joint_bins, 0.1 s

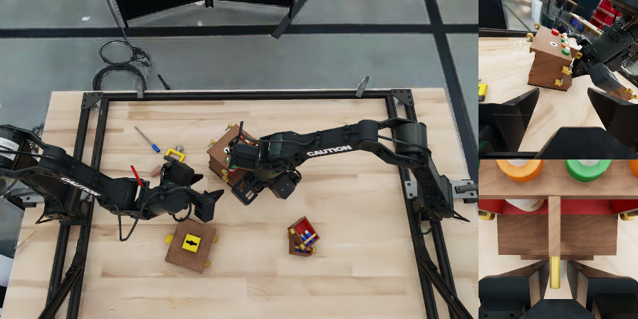R joints -9 123 86 -41 8 -146, 92 -20 30, 17 19 -97, 73 -68 -1, 19. L joints -7 89 25 26 -35 -47, 52 104 84, 48 -72 -50, -64 -68 36, 79. Camera -309 19 1022, 42 1 -91, -1 -100 -1

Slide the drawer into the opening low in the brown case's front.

128 128 128 129 128 128 70 133 121 128 120 137 138 128
